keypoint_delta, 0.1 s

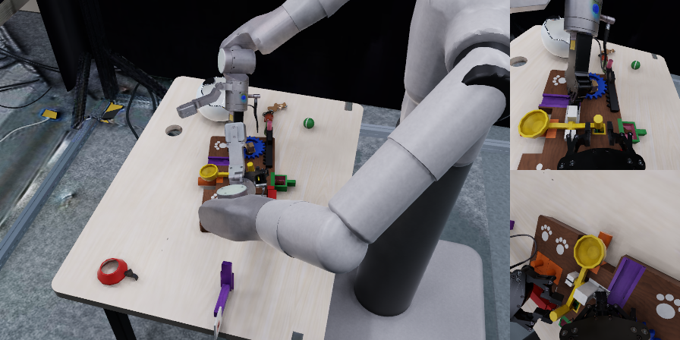R -53 942 928, -4 85 -53, -34 48 81, 0. L -11 910 863, 11 49 86, 98 -18 -3, 27. Camera 984, 0 72 69, 100 0 0

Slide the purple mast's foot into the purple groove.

R500500504 L497484481504498500495499500
